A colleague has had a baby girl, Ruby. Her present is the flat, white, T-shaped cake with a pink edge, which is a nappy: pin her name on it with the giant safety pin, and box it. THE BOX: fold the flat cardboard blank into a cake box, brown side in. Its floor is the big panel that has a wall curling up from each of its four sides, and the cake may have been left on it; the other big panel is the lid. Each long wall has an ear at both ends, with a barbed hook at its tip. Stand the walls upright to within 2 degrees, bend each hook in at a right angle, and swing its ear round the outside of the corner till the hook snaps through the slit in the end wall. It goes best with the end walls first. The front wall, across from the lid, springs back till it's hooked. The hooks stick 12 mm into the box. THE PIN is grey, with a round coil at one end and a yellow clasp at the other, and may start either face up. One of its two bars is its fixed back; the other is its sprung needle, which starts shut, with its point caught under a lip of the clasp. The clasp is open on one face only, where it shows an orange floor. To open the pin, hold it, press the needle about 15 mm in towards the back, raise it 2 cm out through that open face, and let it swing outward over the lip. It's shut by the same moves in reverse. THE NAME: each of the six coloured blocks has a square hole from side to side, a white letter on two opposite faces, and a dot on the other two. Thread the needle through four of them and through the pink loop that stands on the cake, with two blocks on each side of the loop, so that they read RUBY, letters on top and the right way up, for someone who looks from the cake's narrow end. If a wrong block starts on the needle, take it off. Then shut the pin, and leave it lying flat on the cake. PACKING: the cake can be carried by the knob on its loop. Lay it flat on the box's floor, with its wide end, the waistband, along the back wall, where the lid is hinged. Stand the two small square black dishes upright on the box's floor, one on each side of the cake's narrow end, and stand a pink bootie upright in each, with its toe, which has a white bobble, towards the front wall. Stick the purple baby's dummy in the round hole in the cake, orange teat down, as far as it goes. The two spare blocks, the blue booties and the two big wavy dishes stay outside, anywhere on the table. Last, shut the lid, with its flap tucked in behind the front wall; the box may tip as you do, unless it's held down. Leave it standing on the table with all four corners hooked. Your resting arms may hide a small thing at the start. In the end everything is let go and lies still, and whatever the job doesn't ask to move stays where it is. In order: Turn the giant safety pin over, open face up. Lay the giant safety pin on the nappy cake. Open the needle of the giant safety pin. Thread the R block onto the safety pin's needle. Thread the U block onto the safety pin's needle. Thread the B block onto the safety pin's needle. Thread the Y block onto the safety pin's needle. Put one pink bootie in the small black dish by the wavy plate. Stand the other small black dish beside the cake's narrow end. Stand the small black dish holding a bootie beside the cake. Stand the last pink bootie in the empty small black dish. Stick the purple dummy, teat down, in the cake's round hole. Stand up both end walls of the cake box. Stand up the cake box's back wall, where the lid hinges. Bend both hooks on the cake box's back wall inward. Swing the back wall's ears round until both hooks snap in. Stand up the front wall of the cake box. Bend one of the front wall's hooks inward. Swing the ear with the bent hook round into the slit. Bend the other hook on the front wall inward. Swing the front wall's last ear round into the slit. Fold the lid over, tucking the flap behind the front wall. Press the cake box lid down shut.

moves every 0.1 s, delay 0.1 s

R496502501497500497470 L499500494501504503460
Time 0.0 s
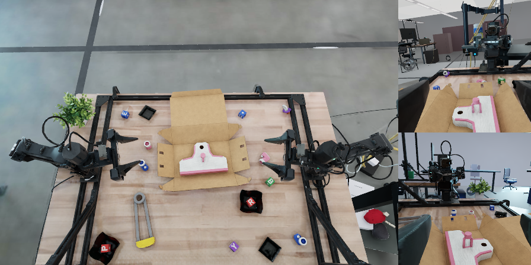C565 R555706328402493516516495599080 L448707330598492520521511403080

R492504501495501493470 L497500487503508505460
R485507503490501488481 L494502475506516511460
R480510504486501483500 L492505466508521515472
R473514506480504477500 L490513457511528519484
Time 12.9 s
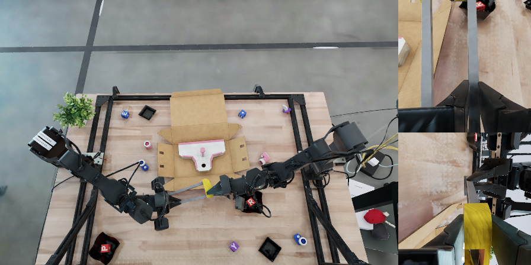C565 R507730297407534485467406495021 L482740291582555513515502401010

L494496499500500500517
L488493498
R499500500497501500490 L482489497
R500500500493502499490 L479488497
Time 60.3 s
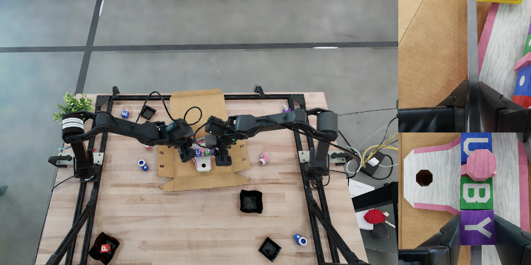C565 R513750345464593497491499600026 L493753357557578523536502407009

R499496501 L502501495500510501492
R499498501 L503502494500512500492
L503502493500513500492
L502501494500513500492
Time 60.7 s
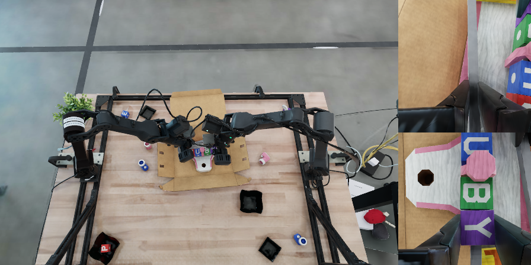C565 R513749345468595496491501600026 L494753355560579514522501402009

L502501495500511501492
R500500501500500501490 L502501495500509501492
R500503501500500505490 L501500496500505500492
R501506500500500509490 L500499498
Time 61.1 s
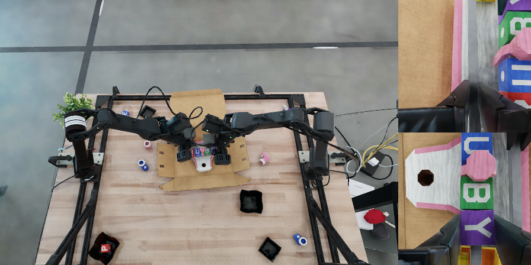C565 R513749345467594496492501600026 L495753354561579506509501400009

R501507500499500511490
R500507500499500510490 L499499499
R500505500499500507490
R500503500500500504490
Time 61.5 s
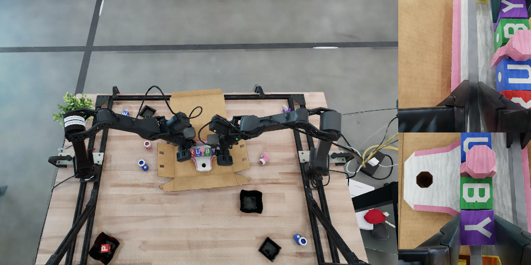C565 R513751345455589495492501600026 L495753354561579506508501400009

R500502500 L499501500500497501492
L498501501499493501492
L499501502499492500492
R501501500500500499490 L498501503500493500492
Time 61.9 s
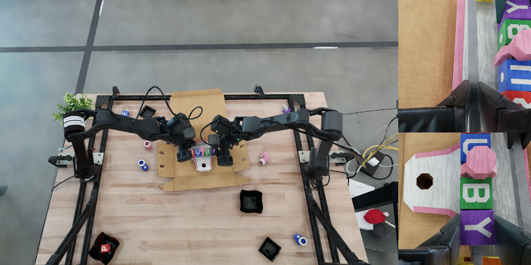C565 R513752345452588495492501600026 L495753354560579509514501401009

R501502500 L499502501500496500492
R500503500500499498490 L499503500
R500502500500499498514 L500503500500500500514
R500501500500500499508 L500502500500500500506
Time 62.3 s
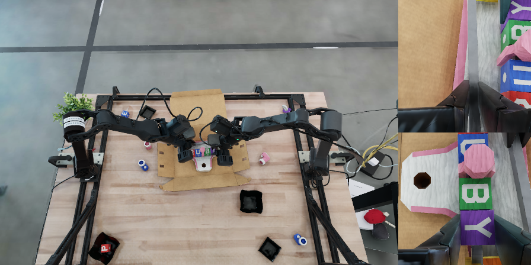C565 R513752345453588496492500600027 L494753354560579512518501402009

R501501500500500500505
hold
hold
hold
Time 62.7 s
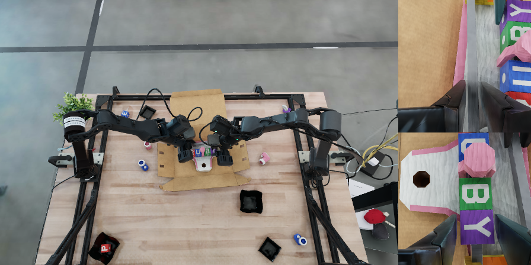C565 R513752346454589496491500600034 L495753354560579512518501402015

hold
R500492500 L500494500
R500485499 L500487500
R500476500499502499500 L500477500
R501472500498504499500 L500471501500501501500
R509479498494516494500 L487474511502506509540
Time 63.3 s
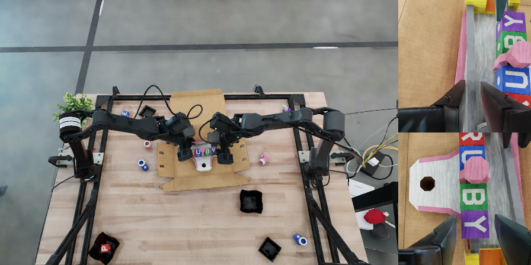C565 R513746346455589496493501600034 L494748354560579511518500402015

R516487496490527490500 L473481522504510517540
R523494494488534487500 L460489532505514523540
R527498494487536486500 L453496537505515526525
R528501493488539487500 L450499540505516527513
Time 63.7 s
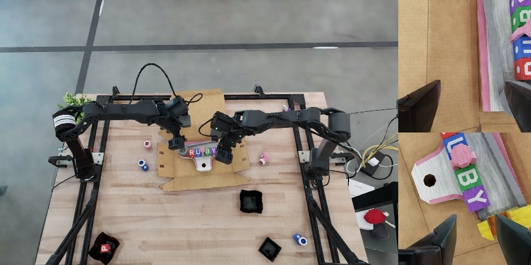C565 R520741344467594499531511595034 L483741363541591508502507400063

R527501493491540487500 L449501540505516528500
R527502493494540488500 L449501541505516528500
R528503493496540488500 L450501541505516528500
R529504494498541488500 L452507539505516527500
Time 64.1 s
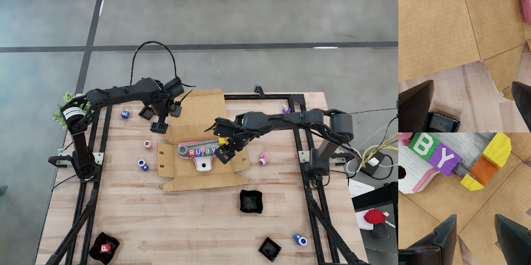C565 R531741341485599503577510563034 L462741379506600508476509403071

R528504493499541488500 L455511537505516526500
R528504493503541490500 L464516530504513521500
R528504493506541491500 L472518523503510517500
R528504494508541491500 L483515514502506512500
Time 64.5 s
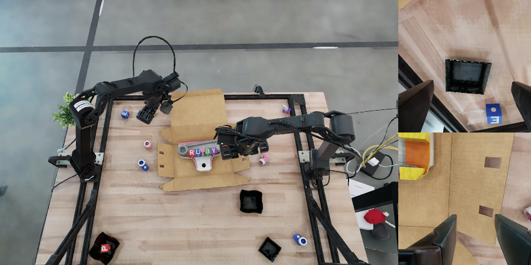C565 R543742339504599509599495511034 L446746393476596515455503411071

R529503494508541490500 L490512508501504508500
R528504494512540493500 L496505504501502503500
R528505493516539495500 L499502501
R526507494518536496500
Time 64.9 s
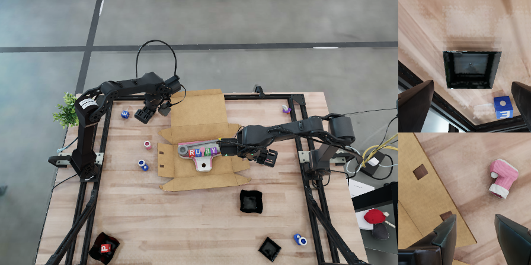C565 R554743336523596518588487455034 L442750396468593518450500413071

R524507495517533496500
R518509496513525497500
R511510498510519498500
R505512499504510499500
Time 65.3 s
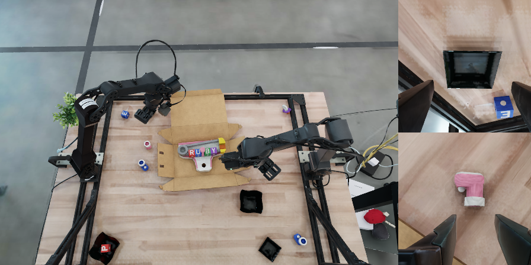C565 R562746334536590527562499422034 L442750396468593518450500413071

R502513500501504500500
R500508500
R500503500
hold
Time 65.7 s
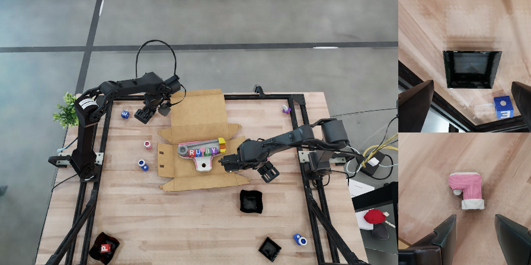C565 R563750334537589527557501418034 L442750396468593518450500413071

hold
R503509502501500499500 L497508502
R505517504502499499500 L494516503
R508521505 L492521505
R508520506 L493522505
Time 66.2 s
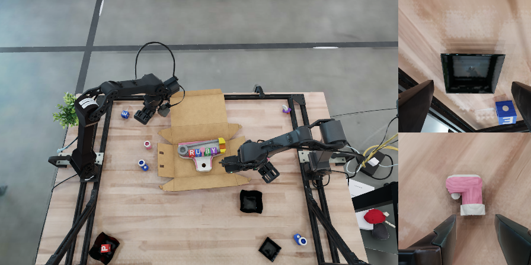C565 R565754335538588528558501418034 L440753396469593518450500413071

R508517506 L494520504
R507516505 L494517504
R504509503500500499480 L496509503500501501478
R502504501500500499480 L499503501500501501478
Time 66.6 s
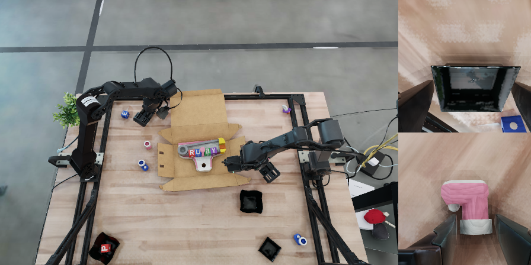C565 R568760337538588528558501418030 L438761398469593518450500413067

R500501500500499500488 L500500501501500500486
R500500500500499500489 L499501500500500500489
R500500500500500500489 L499501500500500500489
L500500500500500500489
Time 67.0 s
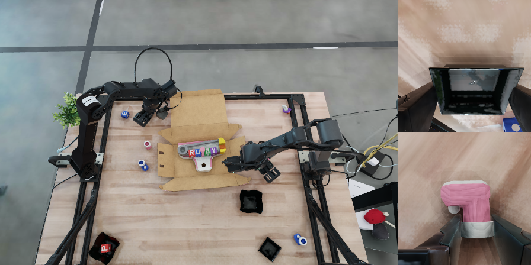C565 R568761337538588529559501419026 L438761398468593518450500414061

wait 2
R500494500 L500493501
R500487500 L500487500
R500476495493494498490 L503474496500504500490
R500468491486488496490 L505465491500509500490
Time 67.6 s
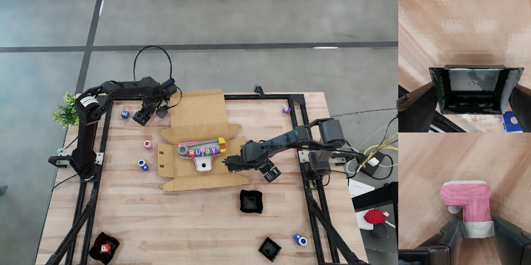C565 R568757337538588528559500419026 L438757398469593518449500414061

R500461477478481494490 L515462477500515500490
R500458466474477493490 L522464465500518500490
R500468453471475493490 L530476453500519500490
R500478444469474494490 L534487448500519500490
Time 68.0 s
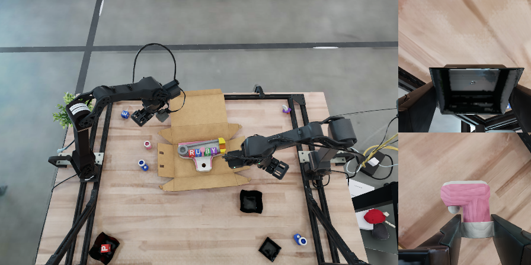C565 R568743327542590510576472442026 L445743388473593524432500426061

R500488439469474495490 L535496445500519500490
R499494438468475496490 L535499445500519500490
R501498438468476497490 L535500445500519500490
R500499438467476498490 L534500445500519500490
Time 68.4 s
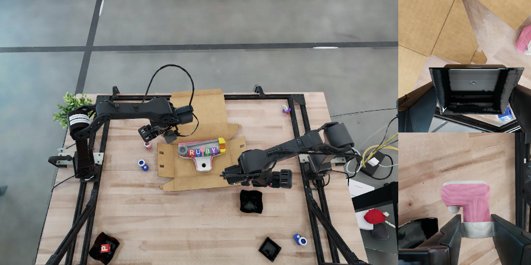C565 R567739303548587487586450488026 L460741366481593531415500447061

R499498438467477499490 L535500446500519500490
R499498439466478501490 L535500446500520500490
R500498439465479502490 L534502447500519500490
R500498439465480503490 L533504449500518500490
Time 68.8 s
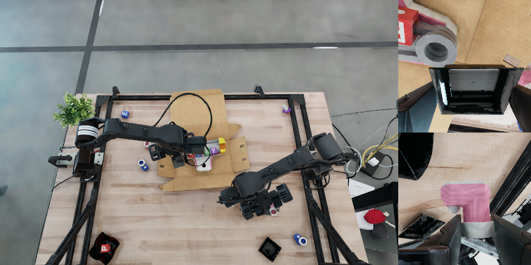C565 R567739278556575464582456538026 L474741345490593535404500472061

R499500441466482503490 L525514462499515500490
R499503443466484504490 L516522475500512500490
R500513460472487504490 L508521490500507500490
R500520475477490503490 L503515496500504500490
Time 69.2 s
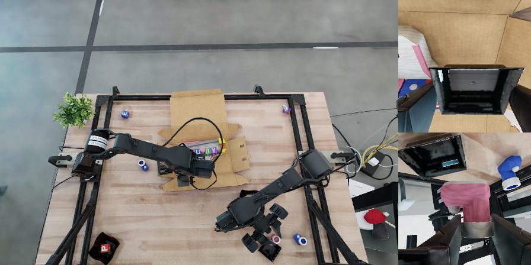C565 R567741255564556448570485570026 L483747331497593536400500491061

R500519489487494501490 L500507500
R499514496493497501490 L500503500
R499506499
R500502500
